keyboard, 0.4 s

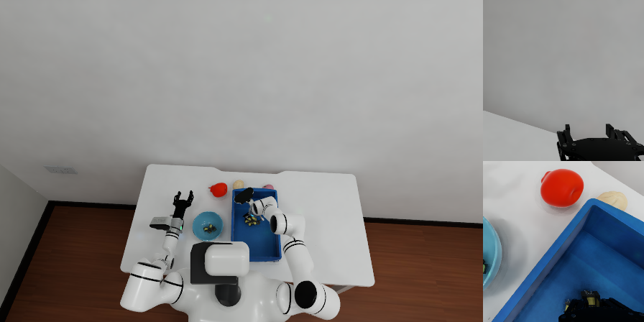R 52 1376 550, -14 95 26, 80 -5 60, 14. L -264 1263 610, 15 6 99, 92 -36 -12, 62. Camera 1417, 1 84 54, 100 -1 0

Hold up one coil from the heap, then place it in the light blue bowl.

R> s1 x14
